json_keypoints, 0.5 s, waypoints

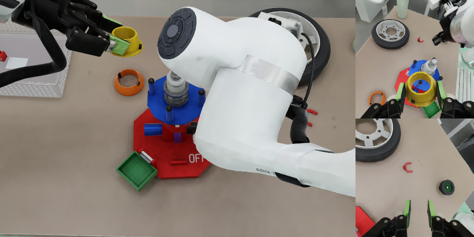R 376 -193 196, 19 -58 -79, -60 -71 37, 29. L 419 101 332, 8 -77 -63, -91 -31 26, 51. Camera -13 -8 861, 47 2 -88, 2 -100 -1
{"right": {"points": [353.1, -123.7, 290.9, 390.6, -175.9, 186.7, 361.1, -210.4, 204.8]}, "left": {"points": [409.6, 193.7, 407.3, 386.5, 90.1, 341.1, 451.1, 111.7, 322.4]}}

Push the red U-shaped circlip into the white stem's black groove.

{"right": {"points": [411.8, -166.2, 251.3, 437.2, -224.4, 146.3, 391.0, -241.2, 156.5]}, "left": {"points": [339.8, 107.3, 371.9, 377.8, 9.4, 311.7, 404.9, 24.9, 311.7]}}
